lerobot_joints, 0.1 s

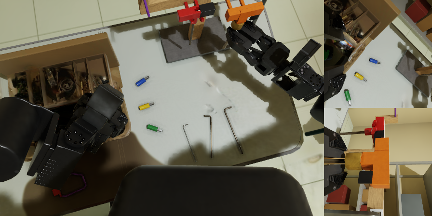R joints -63 -71 122 -94 -65 -60 -7, 483 -264 153, 84 54 1, 54 -84 -2, 12. L joints -58 63 -58 -145 122 62 69, 332 126 173, 53 -22 -82, -69 -68 -26, 46. Camera 156 24 780, 23 -5 -97, -23 -97 0
{"right_j1.pos": -63.3, "right_j2.pos": -71.3, "right_j3.pos": 121.5, "right_j4.pos": -93.9, "right_j5.pos": -65.5, "right_j6.pos": -60.0, "right_j7.pos": -6.9, "right_grip.pos": 15, "left_j1.pos": -58.0, "left_j2.pos": 62.7, "left_j3.pos": -58.3, "left_j4.pos": -145.1, "left_j5.pos": 122.4, "left_j6.pos": 62.2, "left_j7.pos": 69.3, "left_grip.pos": 56}

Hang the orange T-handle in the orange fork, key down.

{"right_j1.pos": -63.6, "right_j2.pos": -70.9, "right_j3.pos": 121.3, "right_j4.pos": -93.4, "right_j5.pos": -66.2, "right_j6.pos": -59.5, "right_j7.pos": -6.4, "right_grip.pos": 0, "left_j1.pos": -58.0, "left_j2.pos": 62.7, "left_j3.pos": -58.3, "left_j4.pos": -145.1, "left_j5.pos": 122.4, "left_j6.pos": 62.2, "left_j7.pos": 69.3, "left_grip.pos": 56}
